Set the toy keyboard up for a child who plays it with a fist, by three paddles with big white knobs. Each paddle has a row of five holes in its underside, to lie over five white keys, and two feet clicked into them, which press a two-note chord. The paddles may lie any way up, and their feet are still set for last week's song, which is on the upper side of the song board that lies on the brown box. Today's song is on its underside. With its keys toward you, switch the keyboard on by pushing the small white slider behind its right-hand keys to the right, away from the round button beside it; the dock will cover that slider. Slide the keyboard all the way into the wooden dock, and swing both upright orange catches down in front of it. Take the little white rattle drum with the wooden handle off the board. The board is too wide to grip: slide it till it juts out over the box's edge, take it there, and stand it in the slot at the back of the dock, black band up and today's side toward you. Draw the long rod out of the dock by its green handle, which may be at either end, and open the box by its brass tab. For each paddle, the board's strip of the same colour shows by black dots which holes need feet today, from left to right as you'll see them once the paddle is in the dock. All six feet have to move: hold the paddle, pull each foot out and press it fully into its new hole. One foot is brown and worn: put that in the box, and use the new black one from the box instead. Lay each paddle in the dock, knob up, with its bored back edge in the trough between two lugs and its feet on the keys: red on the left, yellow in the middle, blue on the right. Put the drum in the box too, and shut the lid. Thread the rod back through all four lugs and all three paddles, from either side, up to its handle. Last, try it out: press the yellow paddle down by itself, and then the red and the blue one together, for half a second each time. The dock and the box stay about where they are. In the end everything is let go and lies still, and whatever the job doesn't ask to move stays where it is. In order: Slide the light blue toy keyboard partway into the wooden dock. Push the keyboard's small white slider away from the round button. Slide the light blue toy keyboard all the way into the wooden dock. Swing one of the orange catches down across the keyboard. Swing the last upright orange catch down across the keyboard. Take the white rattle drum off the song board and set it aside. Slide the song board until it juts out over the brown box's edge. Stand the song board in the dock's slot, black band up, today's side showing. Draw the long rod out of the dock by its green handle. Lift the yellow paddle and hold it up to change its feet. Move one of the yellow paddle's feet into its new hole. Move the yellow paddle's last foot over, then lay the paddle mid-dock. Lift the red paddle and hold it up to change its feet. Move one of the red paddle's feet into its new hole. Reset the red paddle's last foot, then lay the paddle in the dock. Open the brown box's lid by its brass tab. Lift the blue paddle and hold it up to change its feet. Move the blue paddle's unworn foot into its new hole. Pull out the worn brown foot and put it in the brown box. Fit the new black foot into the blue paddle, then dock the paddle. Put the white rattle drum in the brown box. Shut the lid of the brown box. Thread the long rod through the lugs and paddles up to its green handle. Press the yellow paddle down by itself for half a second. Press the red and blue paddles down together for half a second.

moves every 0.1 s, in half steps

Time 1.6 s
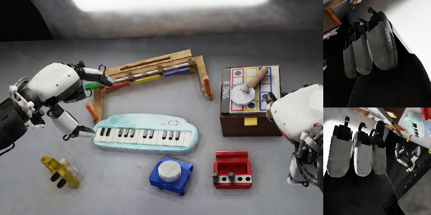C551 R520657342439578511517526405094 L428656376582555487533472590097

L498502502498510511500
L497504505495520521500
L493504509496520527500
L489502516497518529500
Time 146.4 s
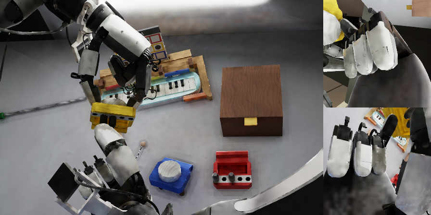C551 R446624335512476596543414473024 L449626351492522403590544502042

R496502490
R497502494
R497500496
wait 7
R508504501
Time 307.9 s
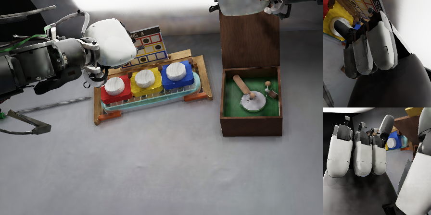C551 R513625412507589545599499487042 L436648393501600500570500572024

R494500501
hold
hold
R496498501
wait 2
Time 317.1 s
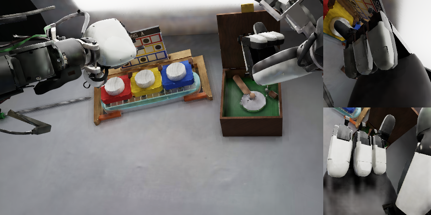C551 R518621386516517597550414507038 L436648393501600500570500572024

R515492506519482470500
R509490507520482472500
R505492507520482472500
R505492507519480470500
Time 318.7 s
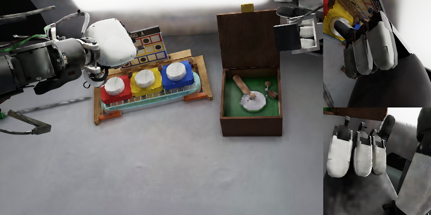C551 R525618389453481586474410466038 L436648393501600500570500572024

R498496513513478469500
R498496513511478470500
R498496513509480468500
R498496513509480468500
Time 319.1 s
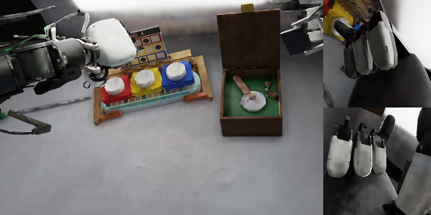C551 R525618391437488576461420455038 L436648393501600500570500572024

R496498511511478468500
R494498513509478468500
R494496513509478468500
R492496514509478470500
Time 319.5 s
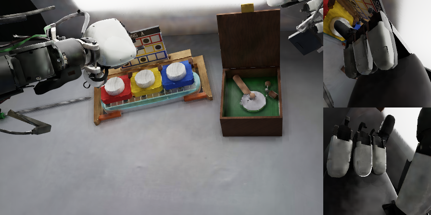C551 R525619392424501565452433443038 L436648393501600500570500572024

R492498514509478468500
R494498513507480468500
R492498514507480468500
R490498514507478468500
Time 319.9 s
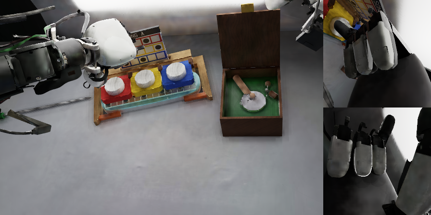C551 R525620393417517553447448433038 L436648393501600500570500572024

R490500514506478466500
R490498514506478466500
R488500514504478467500
R488498514505478469500
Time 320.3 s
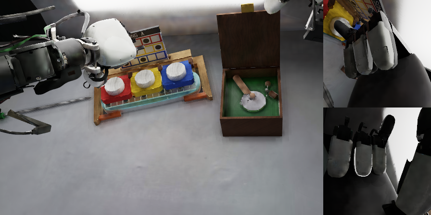C551 R525621395416537540447462424038 L436648393501600500570500572024

R486498515504478467500
R486500515504478467500
R486500515504478467500
R486500515503478467500
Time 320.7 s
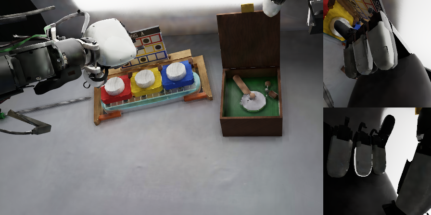C551 R524622396421554530451474417038 L436648393501600500570500572024

R486502513503478467500
R484502513503478467500
R484502513502478465500
R482502513502478465500
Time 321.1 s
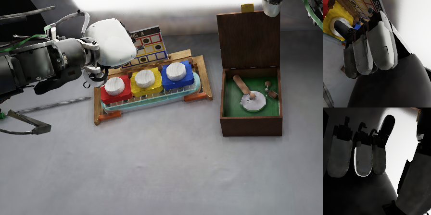C551 R524623398435574518460487409038 L436648393501600500570500572024

R480504512502476465500
R481506509500476465500
R481506509500476465500
R484506511500478465500
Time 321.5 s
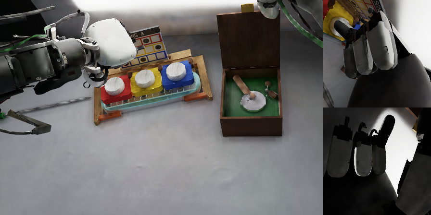C551 R523624400453588509472495404038 L436648393501600500570500572024

R482506511500478465500
R482506511500476465500
R482506511500476465500
R483502507501486482500
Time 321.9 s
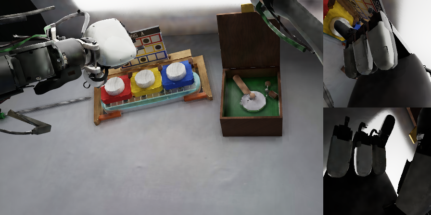C551 R522625401472596504484499401038 L436648393501600500570500572024

R487500504501494494500
R492498503
hold
hold
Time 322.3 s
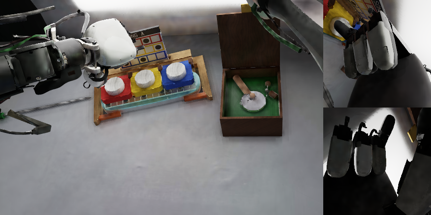C551 R521625402475597503486500401038 L436648393501600500570500572024

hold
hold
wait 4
R503524493
R504546489500502502500
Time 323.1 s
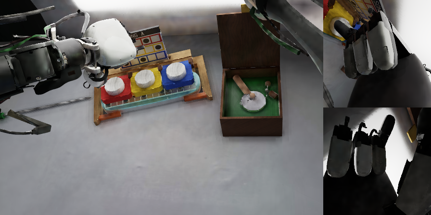C551 R520628402474597504487501401038 L436648393501600500570500572024

R504548477
R507534468
R506508452
R499494437
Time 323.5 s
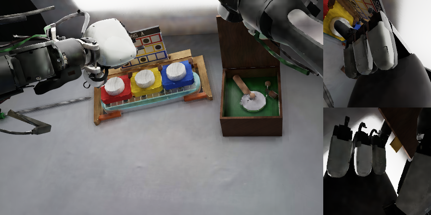C551 R518633395475597504487501401038 L436648393501600500570500572024

R499494425
R499500421
R503500447
R503510447
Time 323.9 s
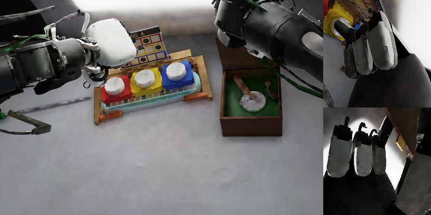C551 R517633384474597504488501401039 L436648393501600500570500572024

R499518435
R503516449
R501522449
R499530443
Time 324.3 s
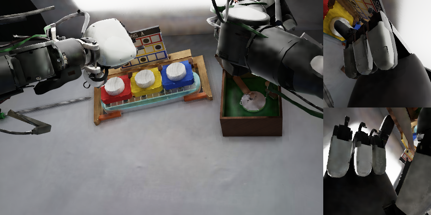C551 R516636374474596505487501401039 L436648393501600500570500572024

R502526453
R503532457
R501544455
R503536461
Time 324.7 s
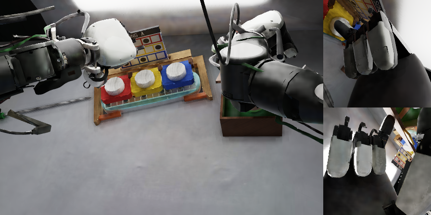C551 R515644366474596504487501401039 L436648393501600500570500572024

R501538467
R498540476500500500500
R497546472
R497526482
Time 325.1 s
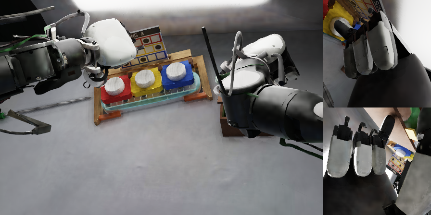C551 R515651361474596504486500401039 L436648393501600500570500572024

R500520490
R501522492
R500526490
R501522492
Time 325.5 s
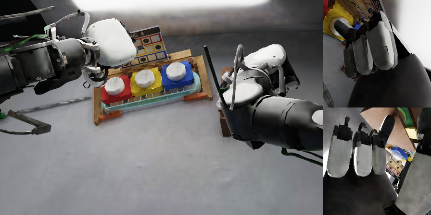C551 R515655360474596504487500401039 L436648393501600500570500572024

R501518496
R500510498
R500510498
R502512498
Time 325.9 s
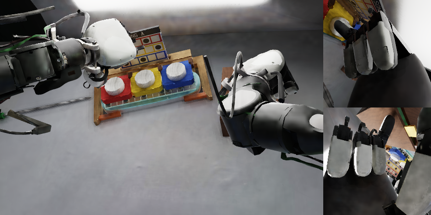C551 R514658359474596504487500401039 L436648393501600500570500572024

R502516498
R502512498
R502506500
hold
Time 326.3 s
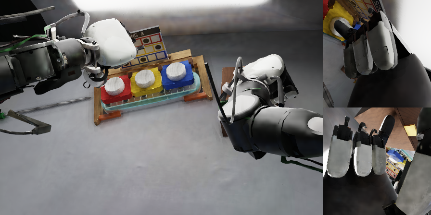C551 R514660358474597503487500401039 L436648393501600500570500572024

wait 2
R504470501 L480504503491492493513
R506440501 L461508507484484487513
R502438502 L455506510487484486511
R504464501 L434508515489480486508
